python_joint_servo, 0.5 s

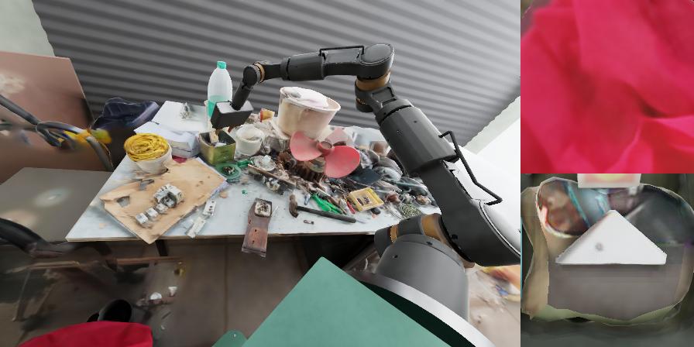R joints 37 62 131 55 -61 45 20, 742 -424 149, 46 -2 -89, -3 -100 1, 51. L joints -84 -90 104 -102 18 46 -23, 470 418 -344, 58 0 -81, 4 -100 3, 72. Base. Head -42 45. Camera 178 -33 511, 49 -61 -63, -65 -73 21
right.servo_j([0.645, 1.085, 2.282, 0.967, -1.065, 0.780, 0.349])
right.gripper.move(0.051)
left.servo_j([-1.471, -1.579, 1.823, -1.775, 0.312, 0.794, -0.398])
left.gripper.move(0.072)
base.move(0.000, 0.000, 0.000)
head.move(-0.740, 0.780)

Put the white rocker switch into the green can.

right.servo_j([0.683, 1.076, 2.287, 0.982, -1.065, 0.804, 0.348])
right.gripper.move(0.041)
head.move(-0.739, 0.778)
